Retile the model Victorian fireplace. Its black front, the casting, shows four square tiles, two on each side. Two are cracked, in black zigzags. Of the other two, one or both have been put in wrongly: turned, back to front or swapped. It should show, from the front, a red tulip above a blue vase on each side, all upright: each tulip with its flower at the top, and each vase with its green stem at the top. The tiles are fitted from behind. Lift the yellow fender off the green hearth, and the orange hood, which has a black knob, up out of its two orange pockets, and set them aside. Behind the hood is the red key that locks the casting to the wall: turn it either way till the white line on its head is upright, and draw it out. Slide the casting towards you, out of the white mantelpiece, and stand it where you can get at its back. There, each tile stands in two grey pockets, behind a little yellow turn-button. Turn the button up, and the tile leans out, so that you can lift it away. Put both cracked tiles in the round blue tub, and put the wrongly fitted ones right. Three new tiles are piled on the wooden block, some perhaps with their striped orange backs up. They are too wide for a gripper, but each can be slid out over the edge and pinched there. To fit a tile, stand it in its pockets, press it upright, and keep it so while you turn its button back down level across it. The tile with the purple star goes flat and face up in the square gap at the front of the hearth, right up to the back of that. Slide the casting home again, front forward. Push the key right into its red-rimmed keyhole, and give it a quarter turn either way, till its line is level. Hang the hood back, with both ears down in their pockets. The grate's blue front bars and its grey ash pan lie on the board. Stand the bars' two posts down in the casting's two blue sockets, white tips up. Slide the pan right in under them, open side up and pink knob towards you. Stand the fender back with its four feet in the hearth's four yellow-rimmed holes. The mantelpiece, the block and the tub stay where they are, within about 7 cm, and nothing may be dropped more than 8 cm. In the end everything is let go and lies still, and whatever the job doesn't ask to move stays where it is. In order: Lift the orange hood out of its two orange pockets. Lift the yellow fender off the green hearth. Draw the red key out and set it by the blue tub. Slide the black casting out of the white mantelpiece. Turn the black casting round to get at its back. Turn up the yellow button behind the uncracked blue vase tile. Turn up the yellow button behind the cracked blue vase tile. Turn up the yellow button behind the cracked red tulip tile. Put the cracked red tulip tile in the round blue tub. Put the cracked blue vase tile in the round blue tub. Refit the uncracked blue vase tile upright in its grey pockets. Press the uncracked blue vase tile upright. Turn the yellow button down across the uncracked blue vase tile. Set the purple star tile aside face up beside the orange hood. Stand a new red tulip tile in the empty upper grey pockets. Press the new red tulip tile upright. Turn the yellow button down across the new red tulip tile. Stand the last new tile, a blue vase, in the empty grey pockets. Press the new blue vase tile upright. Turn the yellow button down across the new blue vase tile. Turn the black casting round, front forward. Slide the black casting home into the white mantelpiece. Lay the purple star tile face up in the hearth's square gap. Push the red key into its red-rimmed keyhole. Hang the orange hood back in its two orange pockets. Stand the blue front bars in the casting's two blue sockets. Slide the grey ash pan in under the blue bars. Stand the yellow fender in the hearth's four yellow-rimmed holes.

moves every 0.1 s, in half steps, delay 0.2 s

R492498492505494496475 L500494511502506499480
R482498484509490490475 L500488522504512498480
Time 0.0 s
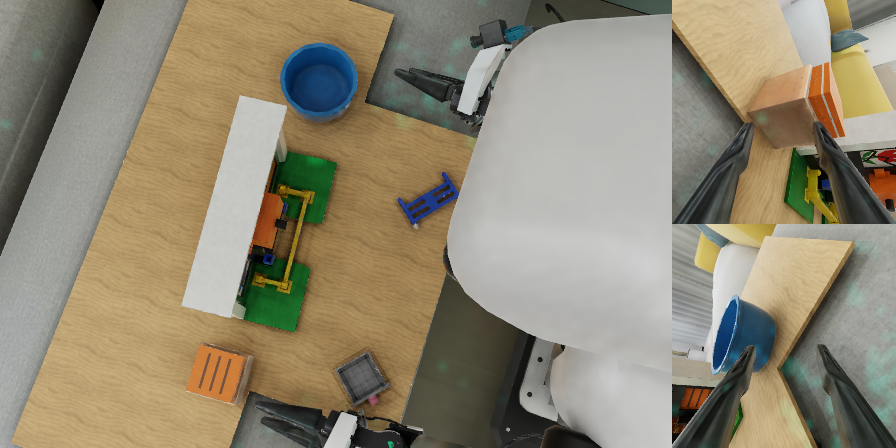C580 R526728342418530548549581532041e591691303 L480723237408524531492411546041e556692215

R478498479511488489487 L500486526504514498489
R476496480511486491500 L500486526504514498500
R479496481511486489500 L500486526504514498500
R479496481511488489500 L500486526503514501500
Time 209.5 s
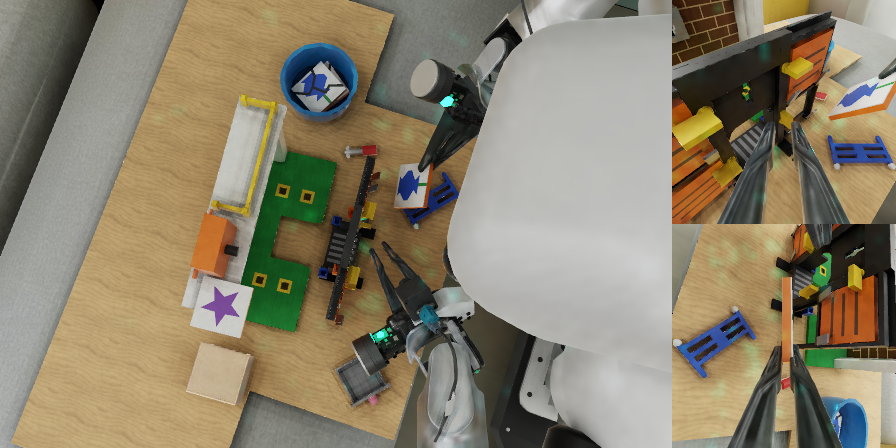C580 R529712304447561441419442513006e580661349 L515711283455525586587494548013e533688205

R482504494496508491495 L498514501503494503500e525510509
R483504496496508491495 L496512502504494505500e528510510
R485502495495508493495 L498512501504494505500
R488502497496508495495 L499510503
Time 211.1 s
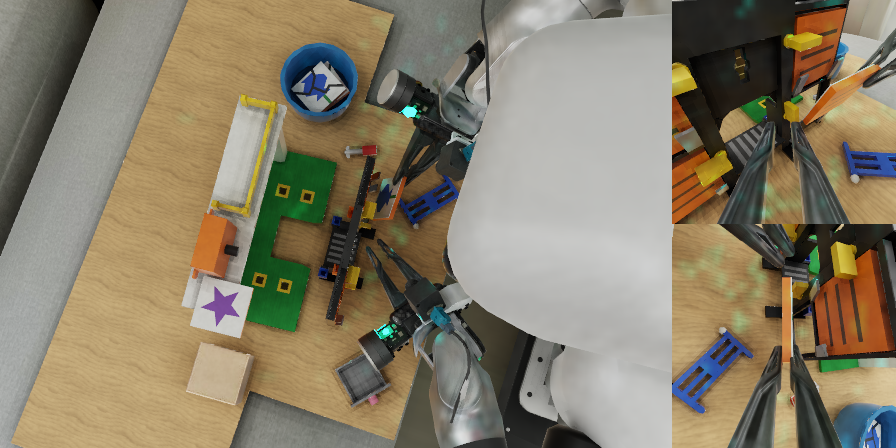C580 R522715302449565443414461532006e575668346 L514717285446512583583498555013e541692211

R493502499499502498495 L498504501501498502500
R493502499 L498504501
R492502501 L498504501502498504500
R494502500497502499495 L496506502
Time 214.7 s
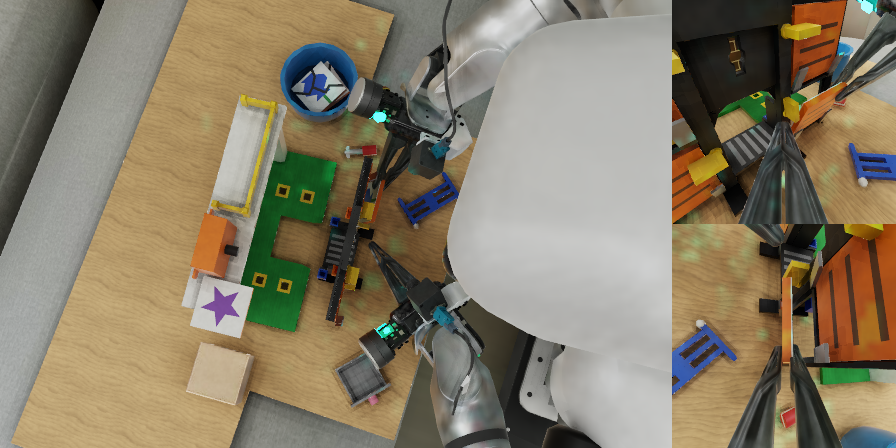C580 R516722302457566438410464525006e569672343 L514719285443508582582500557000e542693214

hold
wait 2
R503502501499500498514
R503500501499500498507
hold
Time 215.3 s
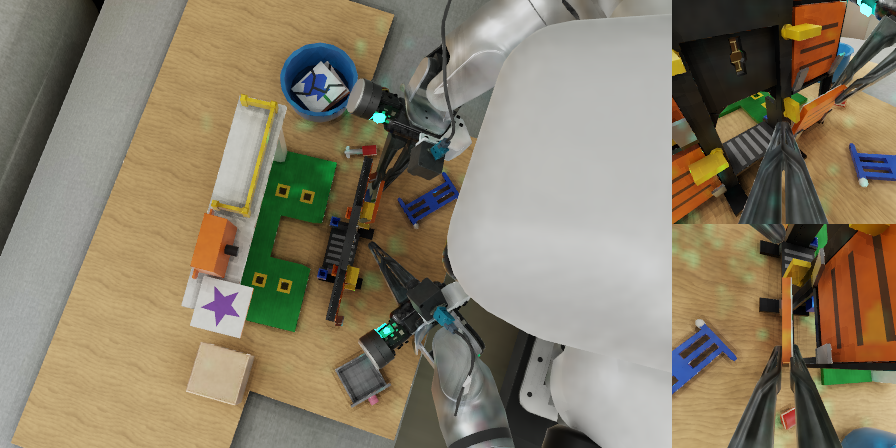C580 R516723302457566438410465525007e569672342 L514719285443508582582500557000e543693214

hold
hold
hold
hold
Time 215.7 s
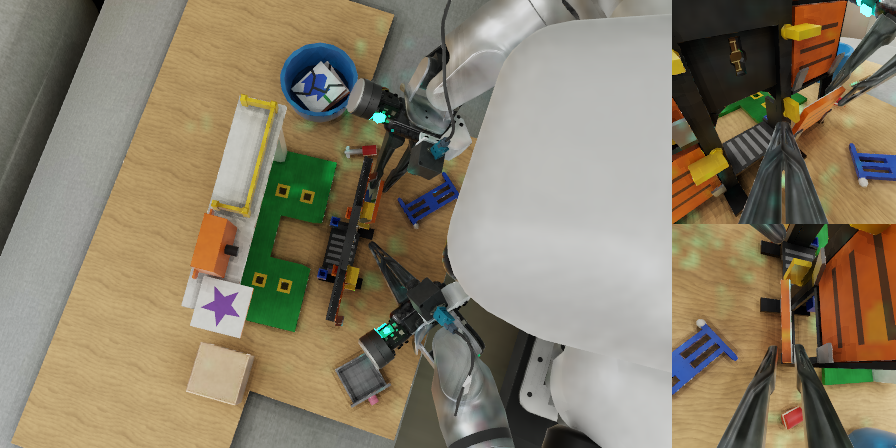C580 R516723302457566438410465525012e569672343 L514719285443508582582500557000e543693214

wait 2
R503494507
R506486515500498500500
R511488511
R515494505501498502500
R519502499
R524508494
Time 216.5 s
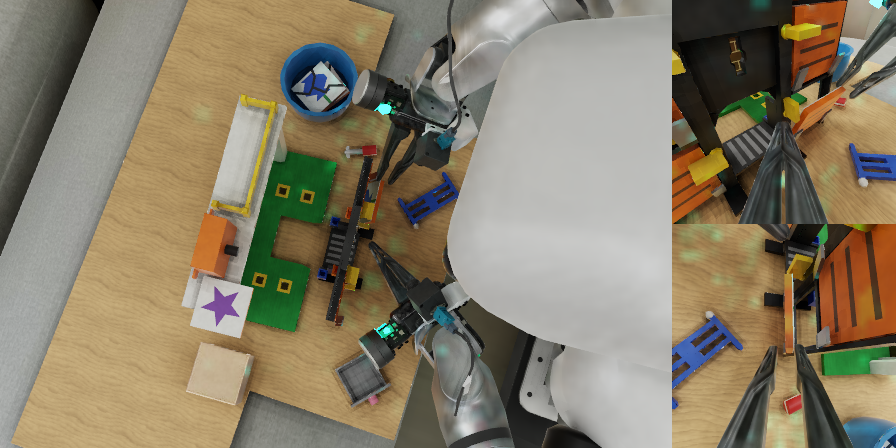C580 R518721304458566438409465524012e570670344 L514719285443508582582500557000e543693214

R511514489
R498518486
R487514490
R484508494
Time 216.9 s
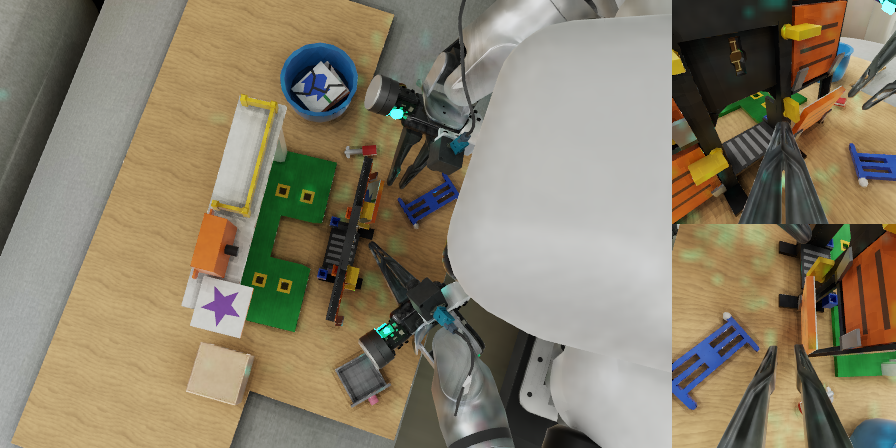C580 R521723303458566437409465524012e572671344 L514719285443508582582500557000e543693214

R482502499 L496502506
R480498504 L491502510
R480496504 L488500514
R482496503 L490500513500498500500
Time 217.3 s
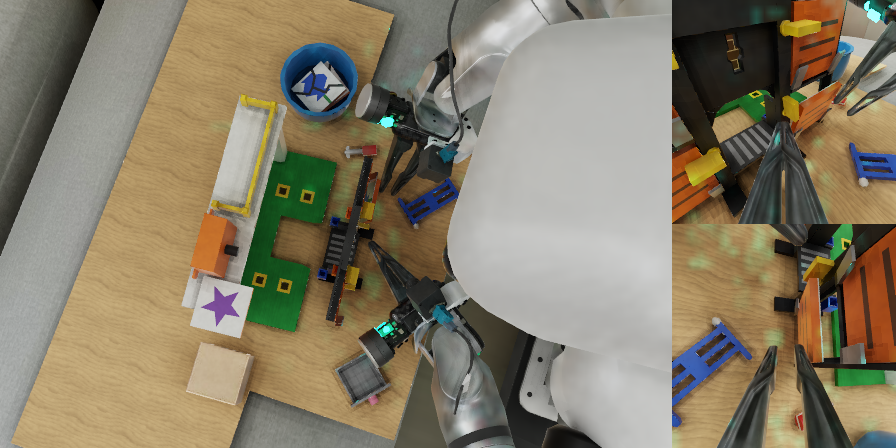C580 R518724302459566437409466523012e569673342 L513719286443509582582500557000e543693215

R488496503 L492498508
R492498501 L497500508
R496498500 L498500512
L498498512
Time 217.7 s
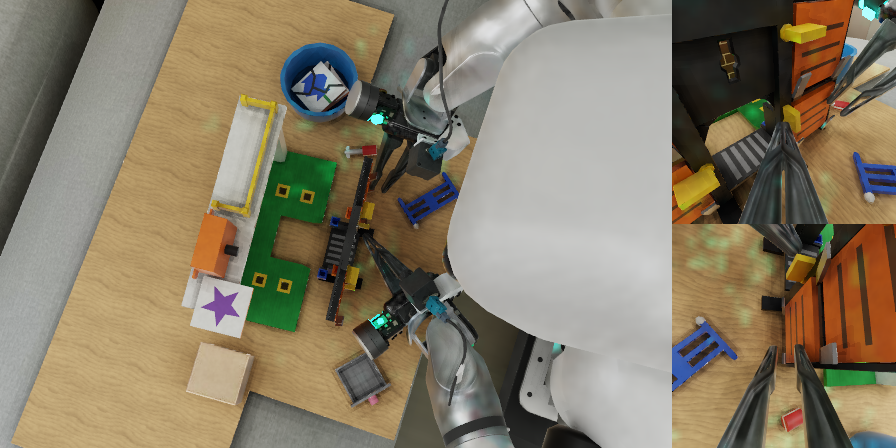C580 R516724302459566438409465523012e568673342 L512720288443509581582500557000e542693217

L499498509
L501500508
L504500509
L503500507
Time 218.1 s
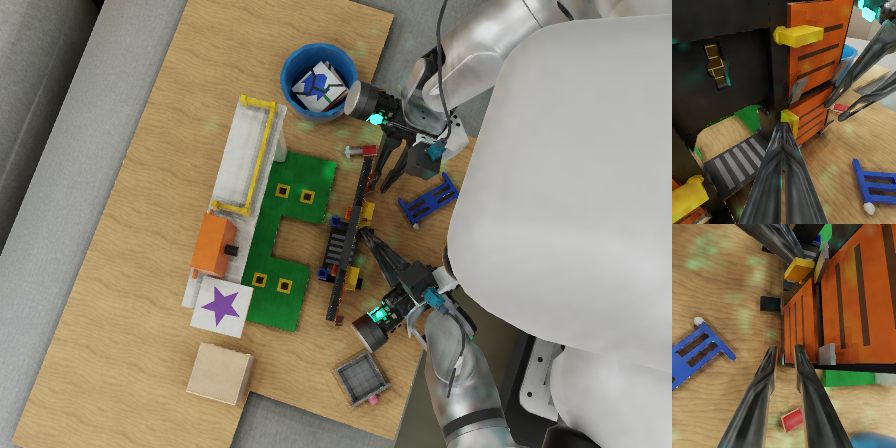C580 R516724302459566438409465524012e568673342 L512720290442509581582500558000e542694219

L501500508
L501500508
L502498506
Re493492503 L502498506
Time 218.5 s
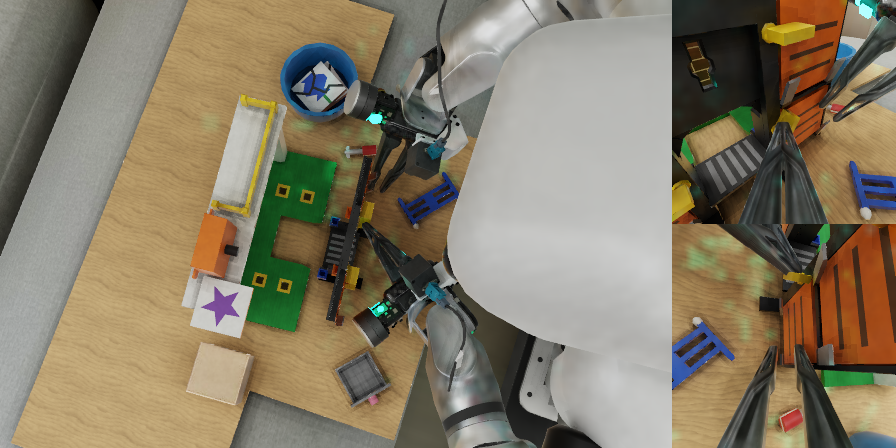C580 R515724302458566438409465524012e568673342 L512720291442509581582500558000e542694220

Re493492503 L502500506
L502500506
L502502506
L500502504
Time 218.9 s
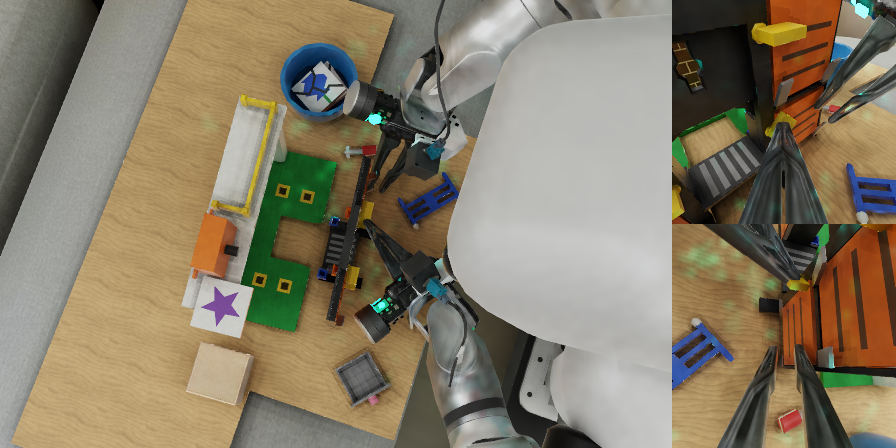C580 R515724302458566438409465524012e567672342 L512720292442509581582500558000e542694221

L500502504
L502502504
L502504506
L502502504
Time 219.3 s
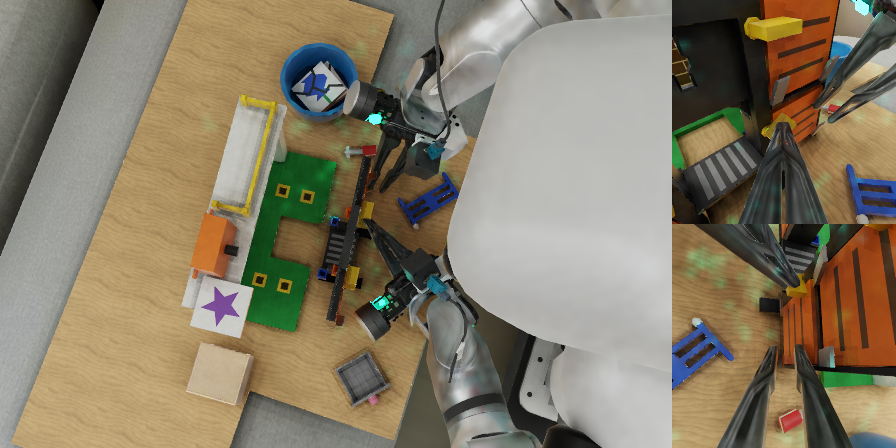C580 R515724302458566438409465524012e567672342 L512721293442509581581500558000e542694223

hold
hold
hold
hold
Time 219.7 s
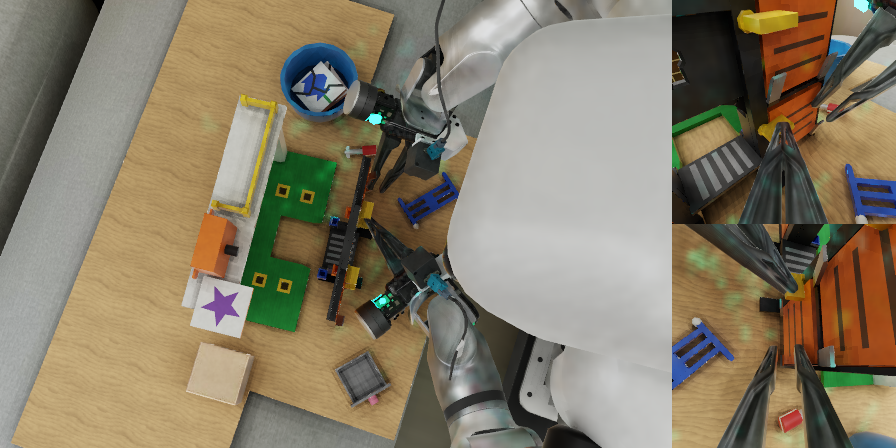C580 R515724302458566438409465524012e567672342 L513721294442509581581500558000e543694223

L501502502
hold
hold
hold
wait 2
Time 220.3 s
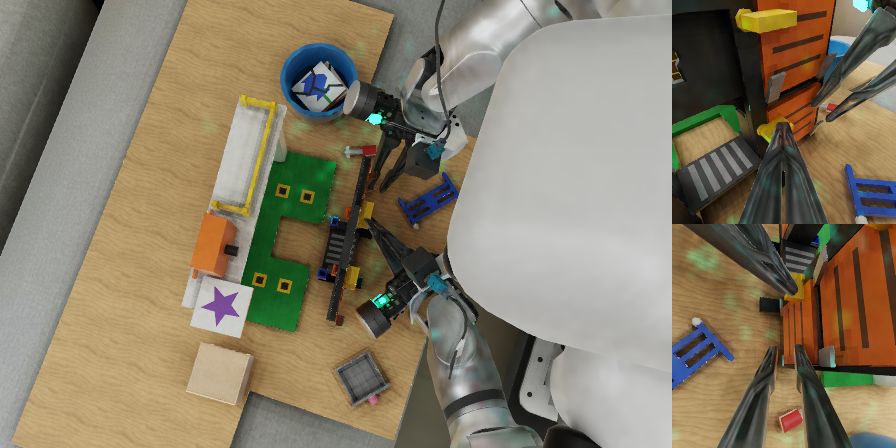C580 R515724302458566438409465524012e567672342 L513721294442509581582500558000e543694223

hold
R509496505500500500513 L507498491
R517490508500500500513 L512494482
R517488504499500498508 L509492475
R517486499 L504490472499498498500
R513484495498500496500 L499492472
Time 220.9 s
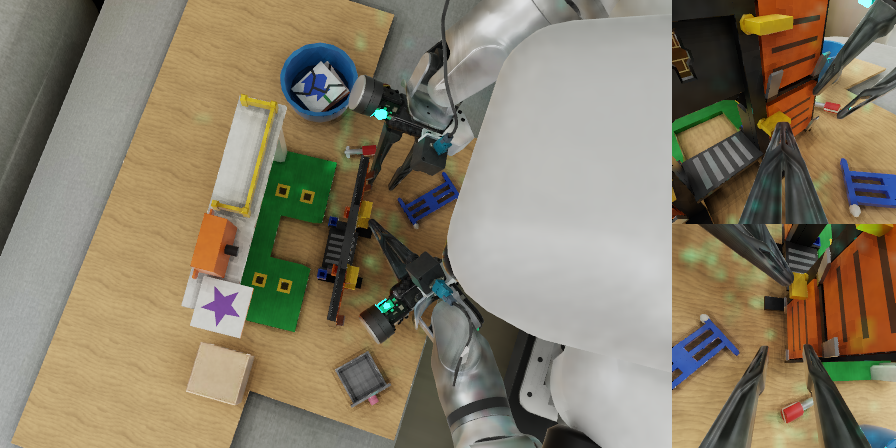C580 R517722303458566437409465523024e568670344 L514720292443509581582500558000e543694221

R509482490 L495492474497498499500
R505480487498500496500 L493492473
R506480489498500494500 L492490471
R506480489 L492490471497496499500
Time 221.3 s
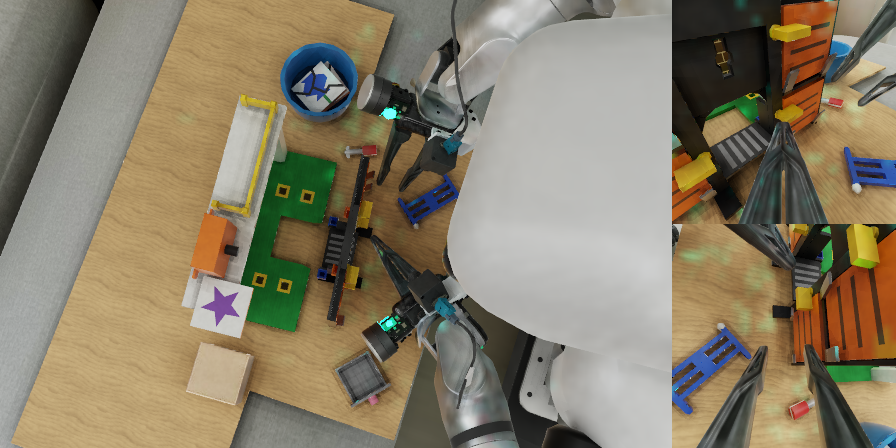C580 R520718302460566437409467524025e570668345 L514719286442510581581499558000e544693215

R506480489498500496500 L494490470
R505480487 L494492470497498499500
R504482490500498496500 L494492474
R502480490 L494490474497498499500
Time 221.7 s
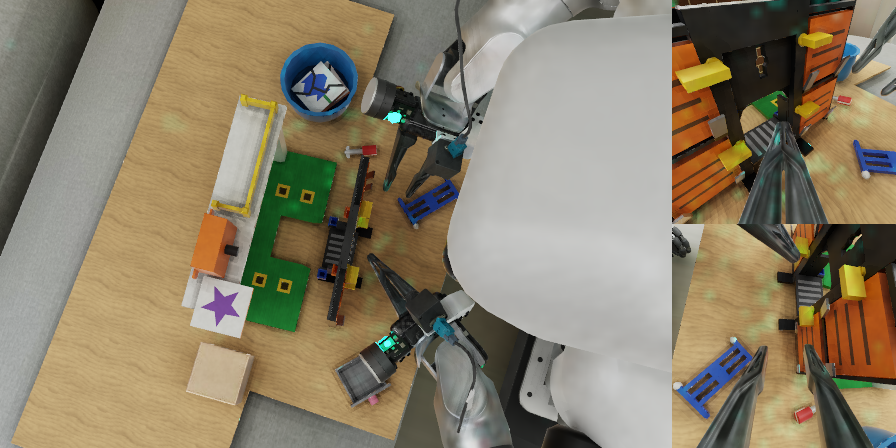C580 R521714299462566435408471524025e571667346 L513717281441512580581499559000e543692209

R502480488498500496500 L493492473e511492476
R503480488 L493492473497498499500e512490477
R502480488498500496500 L495492472
R499480487498500494500 L495490472497498499500
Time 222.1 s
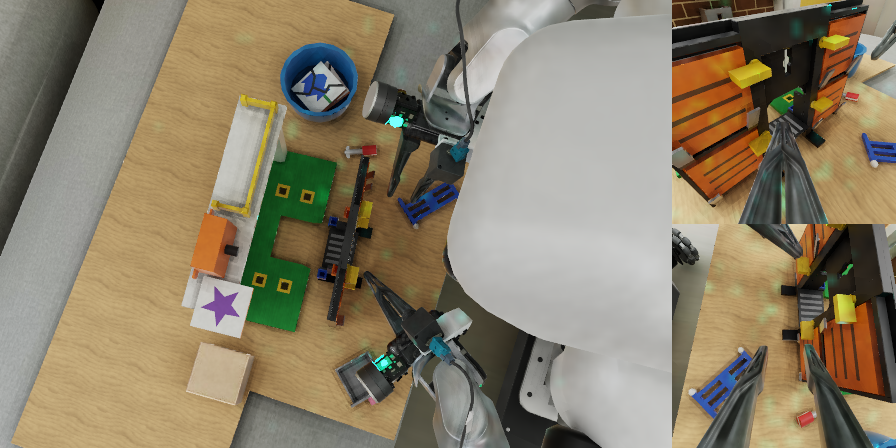C580 R522710296464567435407474524025e571666347 L512715275441514580580500560000e544690204

R498480486498498494500 L495490474
R497480484498498494500 L494490474
R496482484498500494500 L493490473497498499500
R493482483498500494500 L495490472
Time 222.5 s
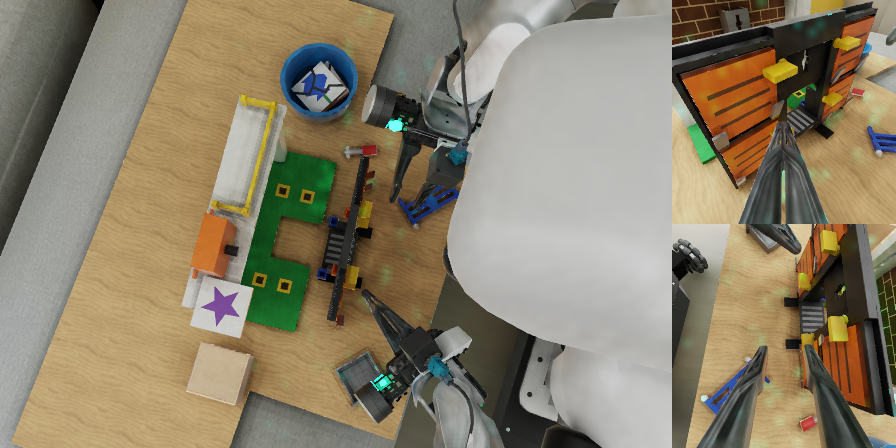C580 R522707294467567434406477524025e570665347 L511713271441515579580499560000e545688199

R490482482498498494500 L495490472497498499500
R490484482498498494500 L495490472
R489484485498500494500e476492499 L493490473497498499500
R487486484498500494500e475492498 L494490474
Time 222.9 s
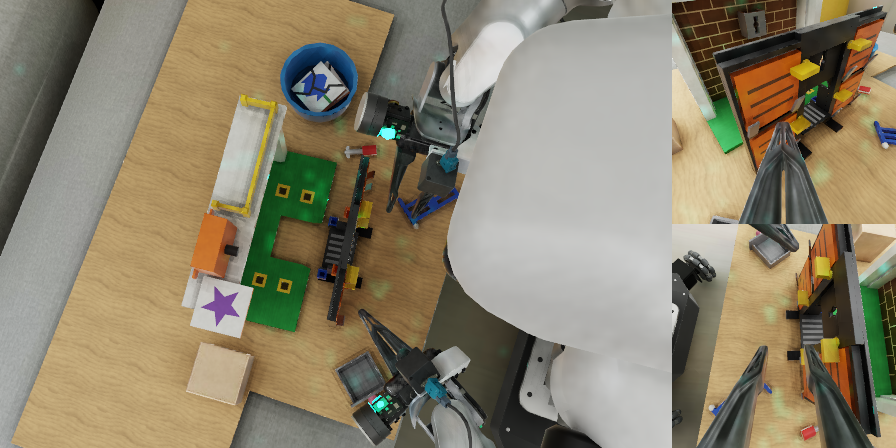C580 R521702290471568432405483524025e566665346 L510711264440517578579500561000e544684194

R485488485498498494500 L495490474497498499500
R484492487497498493500 L495490474
R482494488497500493500 L495490472
R478496490498500494500 L495490474497498499500
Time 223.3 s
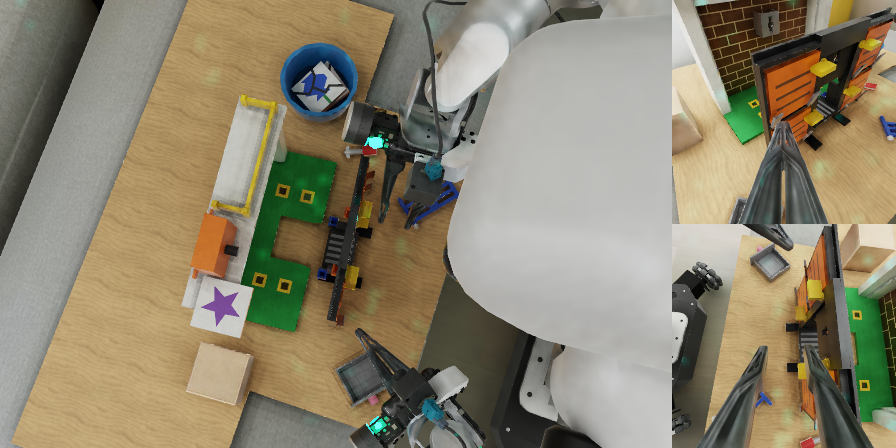C580 R518700287474567430404488524025e562665345 L509709259439519577579500562000e544680190

R476500490498498494500 L495490474
R475502491498500494500 L493490473
R475504493500500494500 L493488473497498499500
R478504494500500494500 L495488474
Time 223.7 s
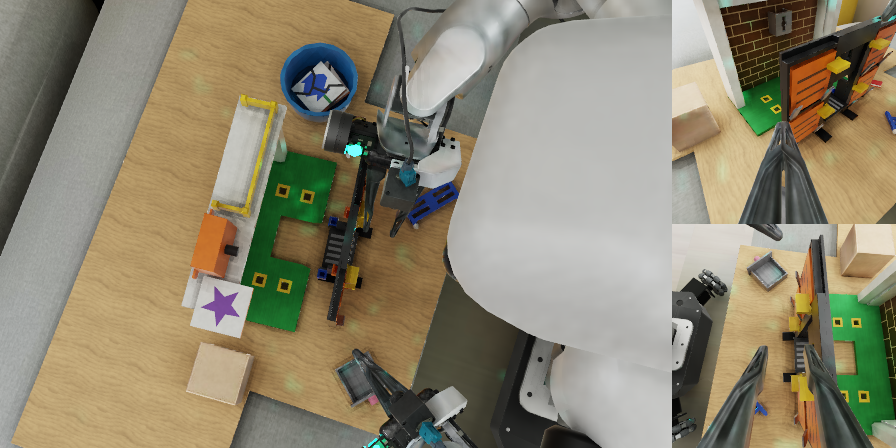C580 R514699285478567429403494524025e557665343 L508708253439521576578500563000e543676186

R478504494498500494500 L496490476
R488504497e482488494 L496494486
R490504496e483486496 L497494488499500498500
R485504495501500497500 L497492482
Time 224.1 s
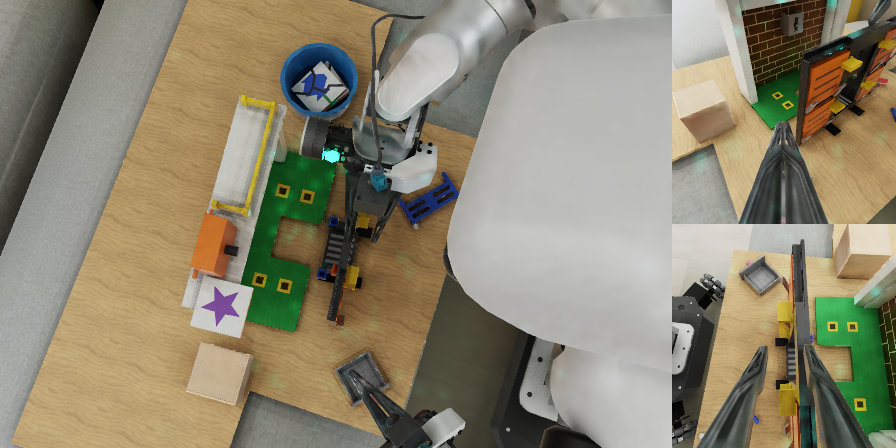C580 R510700284480567428403498524025e553666341 L507706249438522575577500563000e542672183

R486504493 L497492484
R491506493 L496494486498500501500
R494508492499500498500 L496494486
R494508492 L498492486498498501500
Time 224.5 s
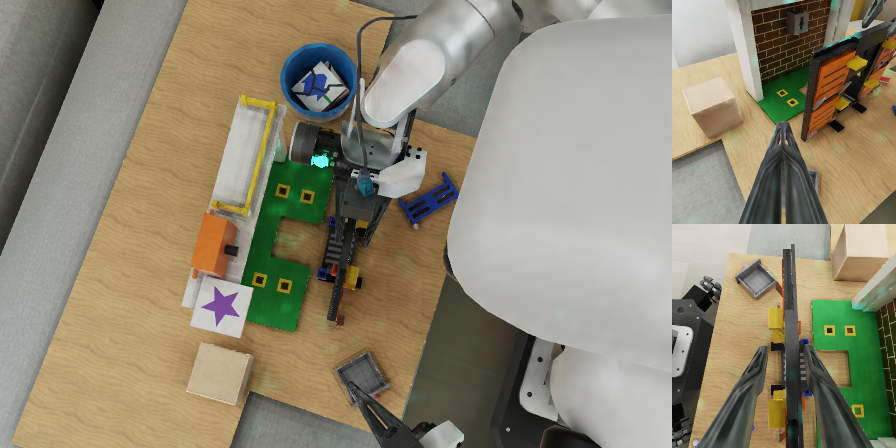C580 R507701282481567428403499524025e550665339 L506705245438523575577499564000e541669181

R495508493 L497492488
R498508494e490492496 L498494490
R501508493e490492496 L498496490
R498506494 L498496490499500498500
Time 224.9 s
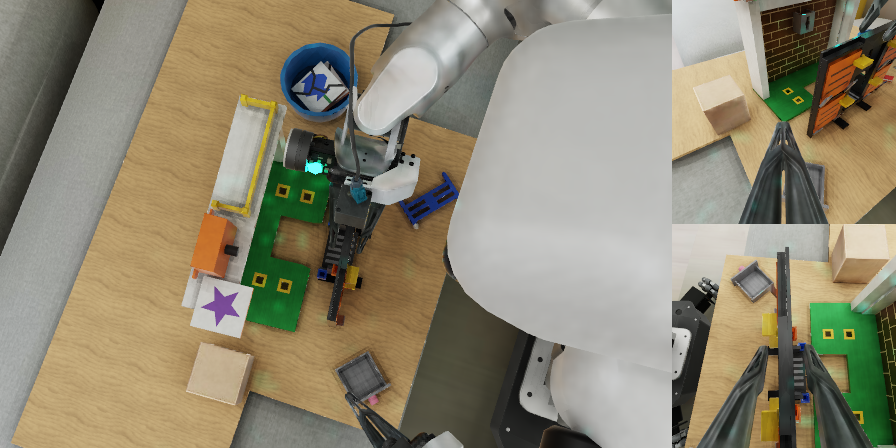C580 R506702281482566427403500524025e548665338 L506704243438524574577500564000e541666179

R498506494 L497496493
R498506494 L498494494
R500506494 L500494494
R500506496 L500496494
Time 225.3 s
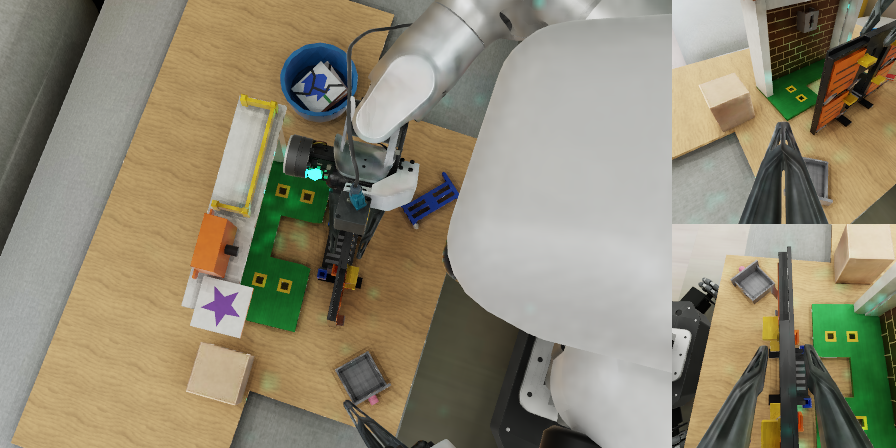C580 R506703280482566427403500524025e547665337 L505703241438525574576499565000e540664179

R500506496 L498496494
R500506496e490492498 L498496494
R498506496e490490498 L500496496
R497502497 L500496496
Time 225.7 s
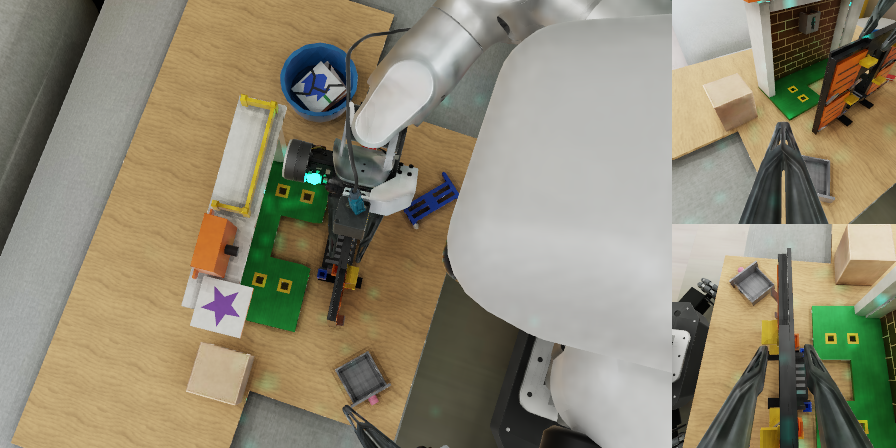C580 R506704279482566427403500524025e546665336 L505703239438525574576499564000e540662178

R498504496 L498496494
R498504496 L498496494498500501500
R498504496 L498496496
R500504496 L498496496
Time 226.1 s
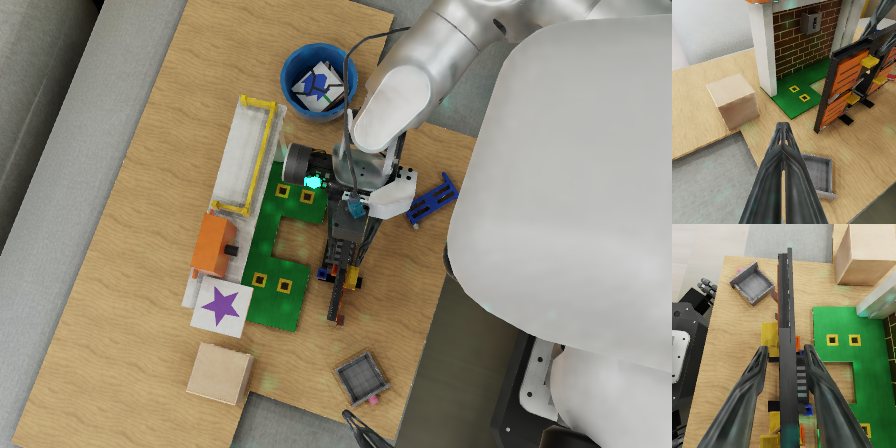C580 R505705278482566427403500524025e545664336 L505702238438525574577499564000e539661178

R500506496 L498496494
R501506497 L498498496
hold
hold
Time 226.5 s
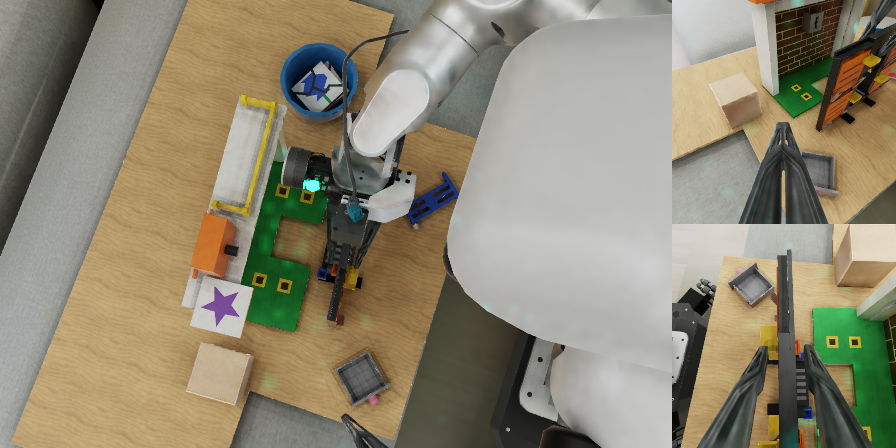C580 R505705277482566427403500524025e545664335 L505702237438525574576500564000e539660177

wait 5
R500500500500498500474
R500500500500498500474
R499500498500500500488
R500500500500500500491
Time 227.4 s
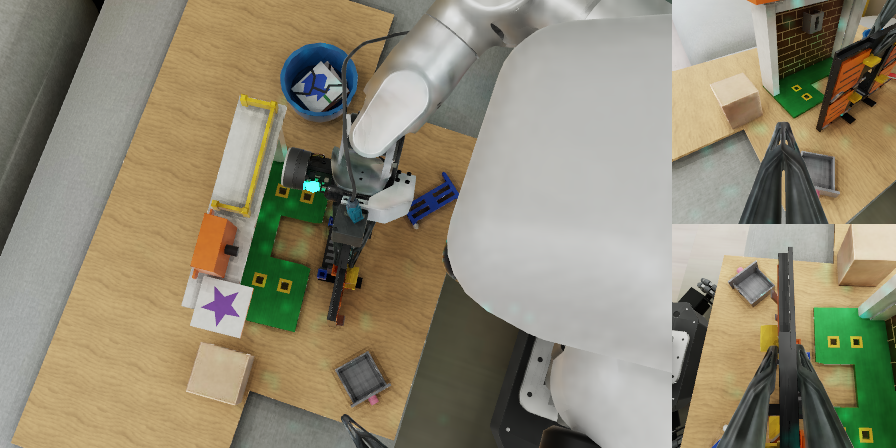C580 R505706277482566427403500524011e545665335 L505702237438525574576500564000e539660177

R500500500500500500491
R500500500500500500491
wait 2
R501488502500506500491
R501476502500512500491
R502468499500514500491
R500470500500512500491
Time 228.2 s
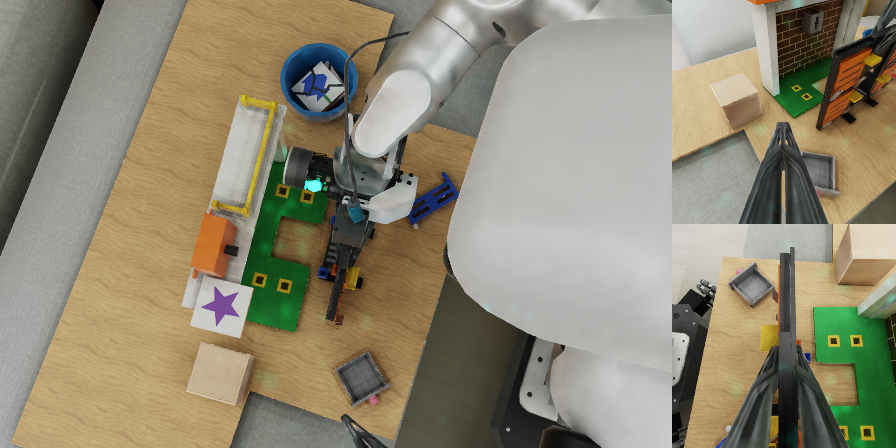C580 R505705277480567428404501527009e545664336 L505702237438525574576500564000e539660177

R499478503500522500491
R498486505501534502491
R500492506498536501491
R501494508498536501491
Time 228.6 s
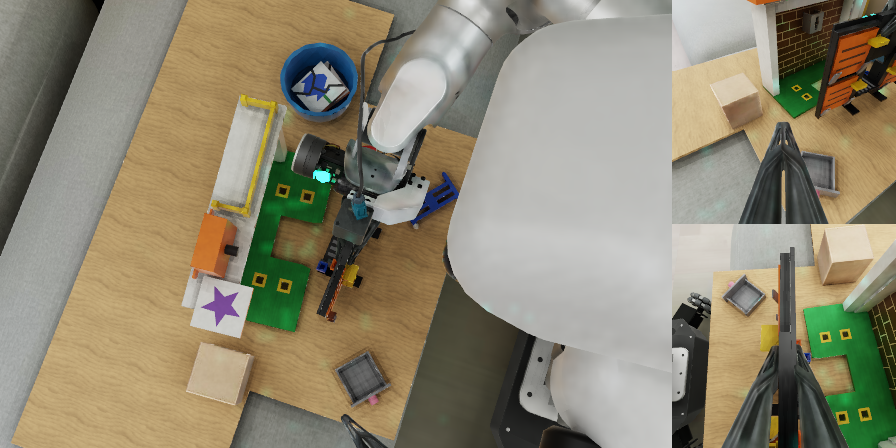C580 R505700278472567431408500538009e547663338 L505702237438525574576500564000e539660177

R500496506500536500491
R500498506500536500491
R500498506500536500491
R502498506500534500491
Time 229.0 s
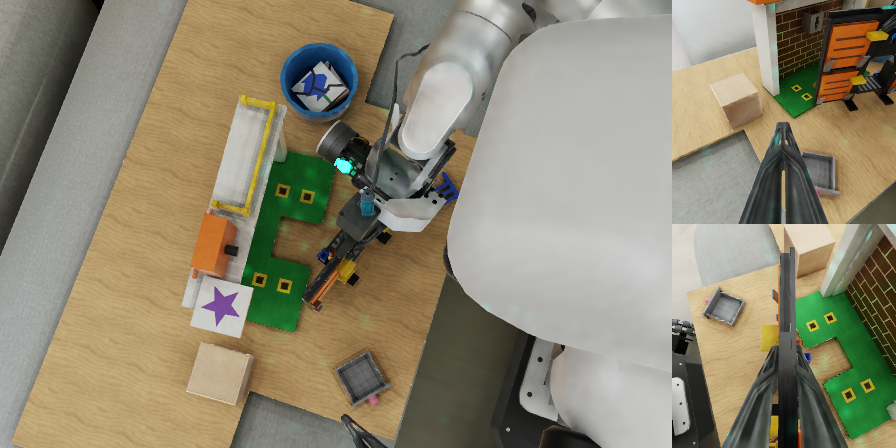C580 R505699280451567444424500565009e550665339 L505702237438525574576500564000e539660177

R502496504498534501491
R500496504498536501491
R500498504498536501491e510532483
R502498504498534501491e530562468
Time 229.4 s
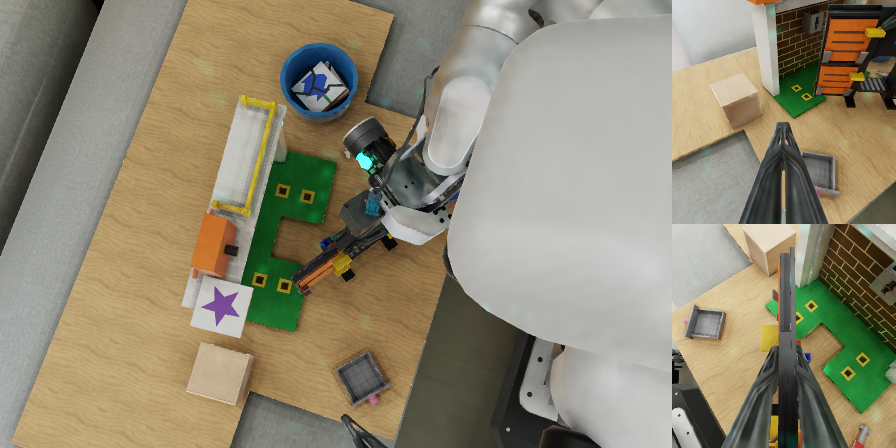C580 R505699282437567460446500584009e552669338 L505702237438525574576500564000e539660177

R504500505497536499491
R504500505497538497491
R502500506497538497491
R502502506496538500491
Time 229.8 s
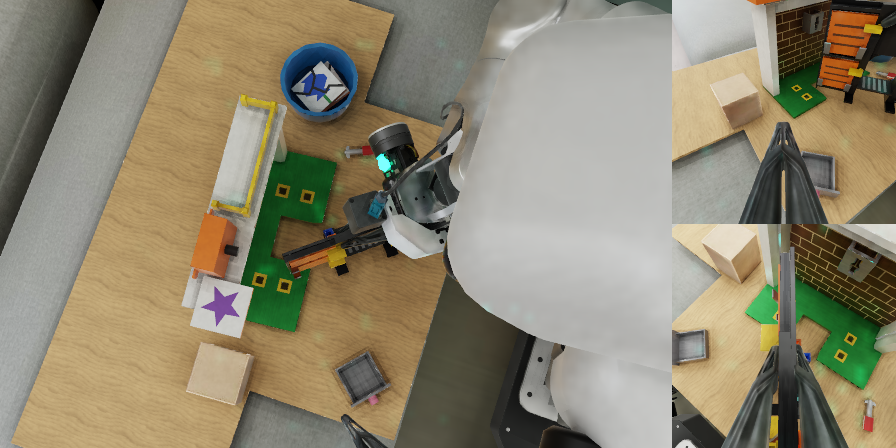C580 R504699283428566479470499595009e557680331 L505702237438525574576500564000e539660177

R502504506497538499491
R502508506499538498491
R502508504497522499491
R503510501497508499491
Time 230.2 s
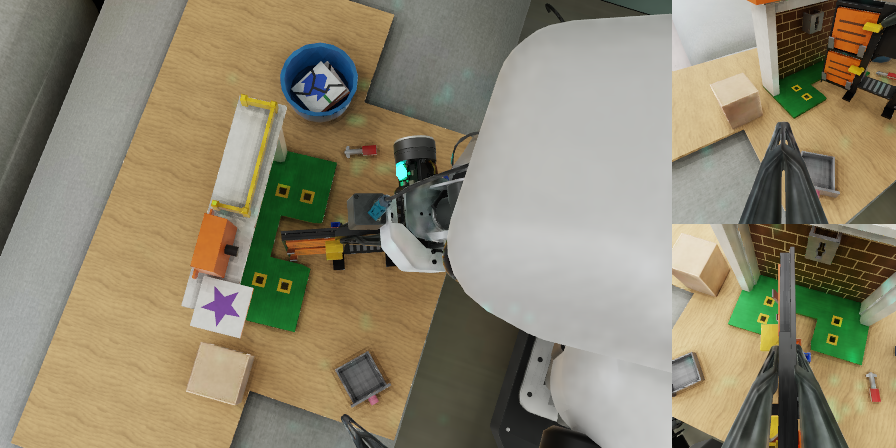C580 R505699285425566499498499600009e563689319 L505702237438525574576500564000e539660177

R499508503500506500491e522512471
R498508501e526512463
R500508500498504501491
R501506502
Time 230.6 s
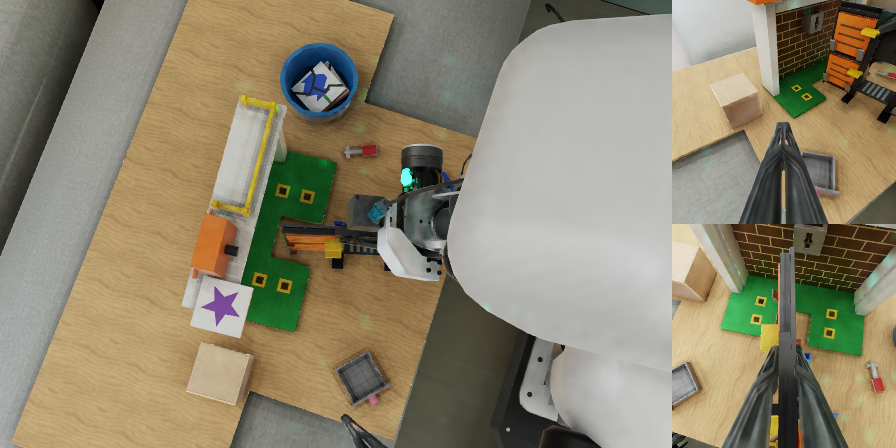C580 R505701285426567505506500600009e567692312 L505702237438525574576500564000e539660177

R501506502500504500491
R500506500e519506468
R500504500500502500491e522506460
R501506502497504499491
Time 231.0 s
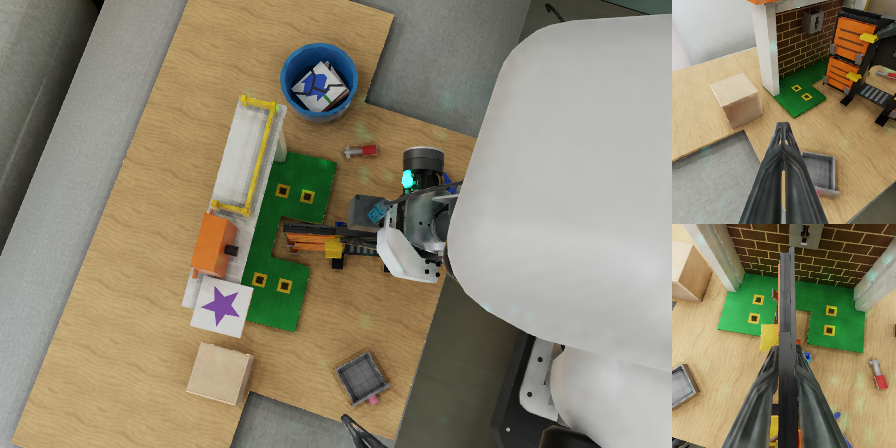C580 R505703285425566506508500600009e569693309 L505702237438525574576500564000e539660177

R498504501
R498504501500504500491
R500504500e513502475
R500504500500504500491e514502472
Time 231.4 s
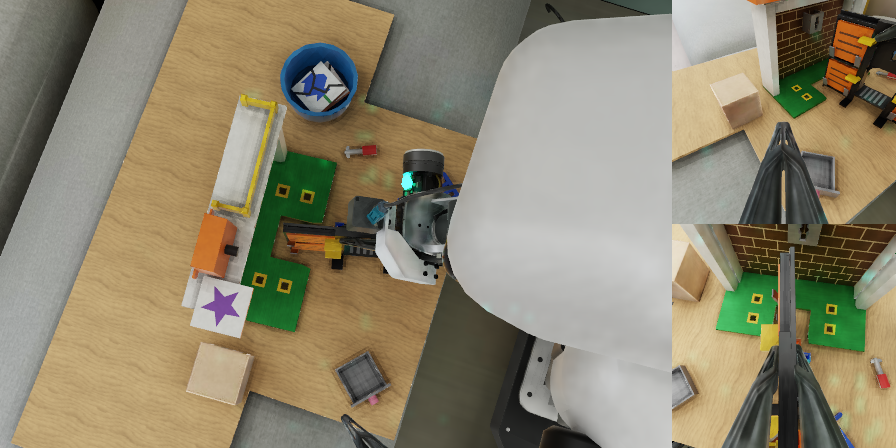C580 R505704285426567508510500599009e572694304 L505702237438525574576500564000e539660177

R501508502
R499506503
hold
hold
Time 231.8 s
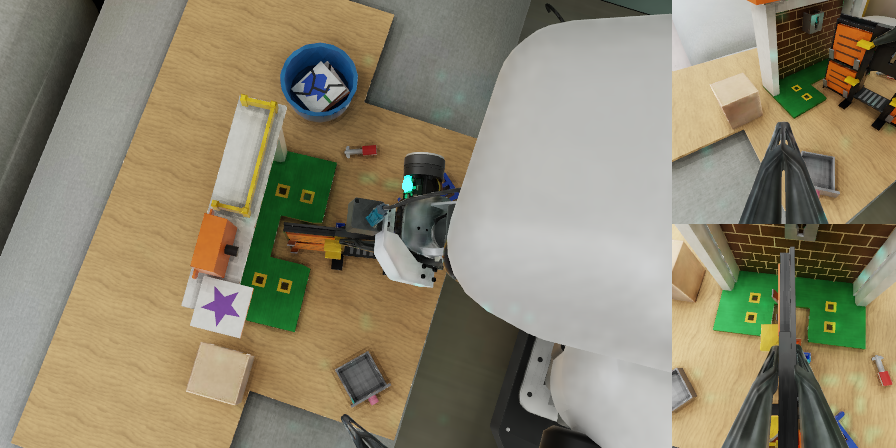C580 R505705285426567509512500599009e574694301 L505702237438525574576500564000e539660177

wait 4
R500498500498502501517 L494498502494502507517
R500498500500502500517 L490496507491504515517
R500500500500500500513 L487494510491504519512
L487496510491504519500
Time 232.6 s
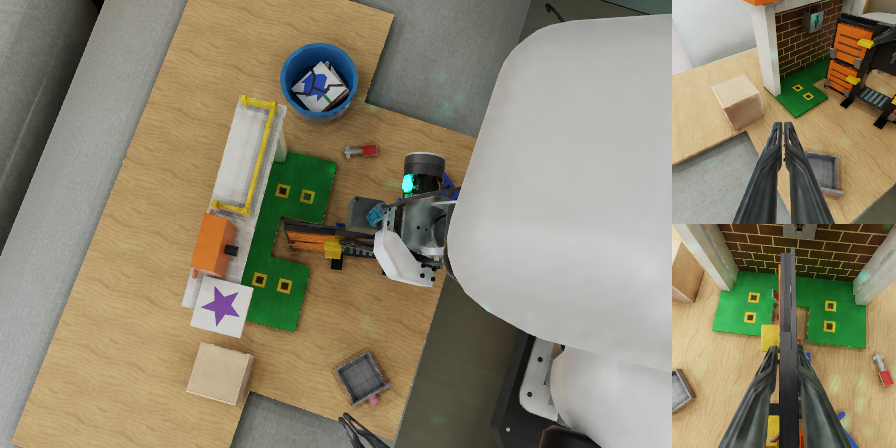C580 R505705286426567510513500599018e574694301 L504702238438525574577505563009e538660177

R510492498 L487498510491504519500
R518484497 L487498510489504520500
R520482496e518500486 L487496510489504520500
R520482496e521500482 L487496510491504519500
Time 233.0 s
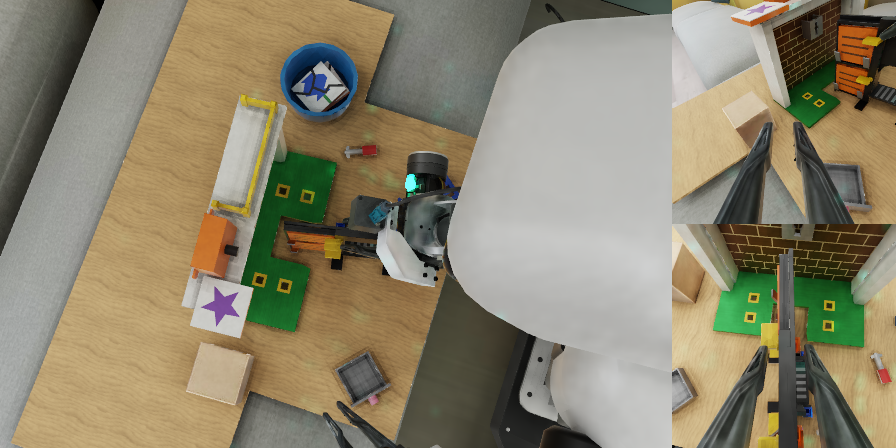C580 R506704286426567510514500599025e575694301 L501701240437521575578521559016e538662178

R519484503498496501500 L488498507491502519500
R517484508498490501500 L488498507491502519500
R511486517498484501500 L487496510490504517500
R507488521499480503500 L487496510490504517500
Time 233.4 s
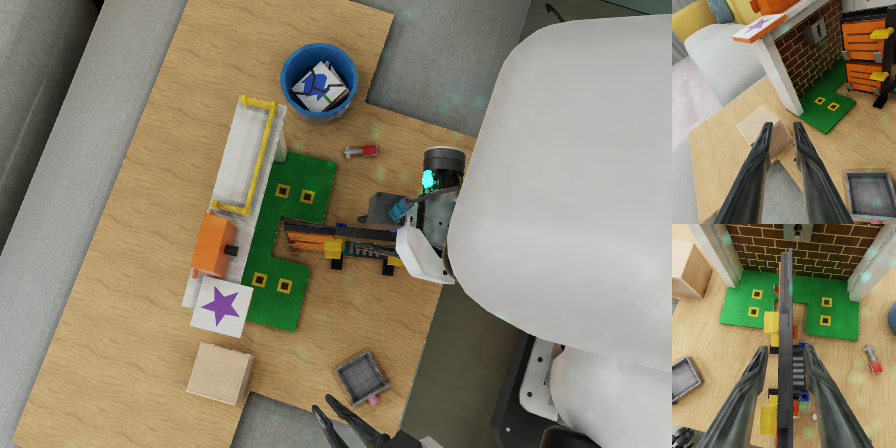C580 R510700286425566508511501599025e578694300 L499700242436517575575537555016e537664179

R506490524499478503500 L487496510491504519500e505516507
R504488524499476503500 L487498510491504519500e507516506
R501496523500472504500 L486498508491504519500
R498504520499466507500 L487496510489504520500
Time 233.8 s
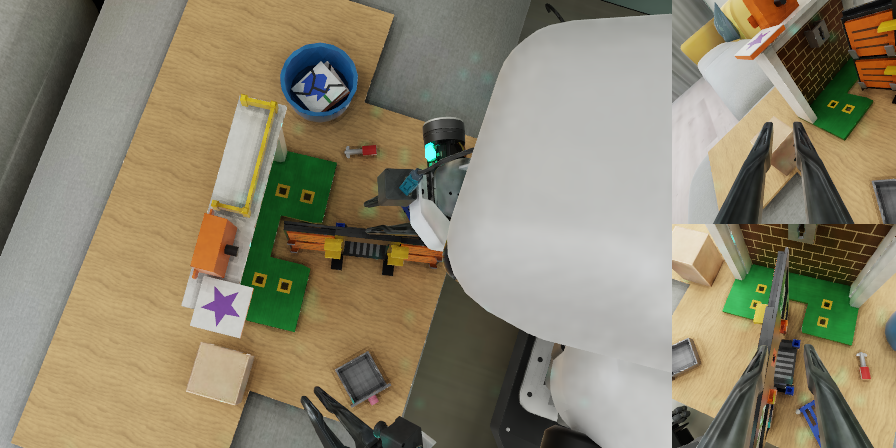C580 R512698290425566494495503600025e580693308 L496699244437514576570551549016e536666180

R497512514498464505500 L489498509490504517500
R496516510497464503500 L487498510490504517500
R494520507497464503500 L487496510491504519500
R493522505498464505500 L487496510491504519500
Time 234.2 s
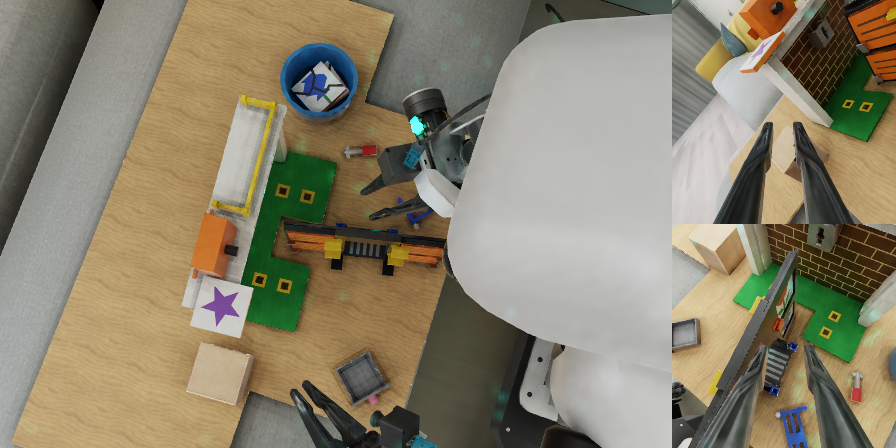C580 R512699293426563476473504596025e582691317 L494698245438511577564563543016e536668181

R493524505498464505500 L487498510489504520500
R493524503500464504500 L487498510490506517500
R492524501500464504500 L489498509490504517500
R494524500497464503500 L489496511491504519500e501514508
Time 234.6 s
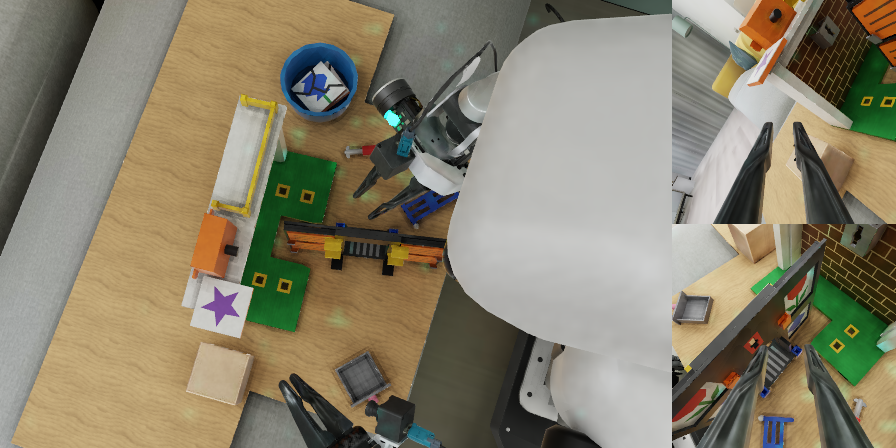C580 R511704293433559454447506585025e581689324 L491697247439508579555576535016e534669183

R494526500497464503500 L488496512491504519500e499514509
R491526499497464503500 L486496508491504519500
R491526499497466503500e458482524 L487498510490504517500
R491524499498466505500e450472532 L488498512490504517500
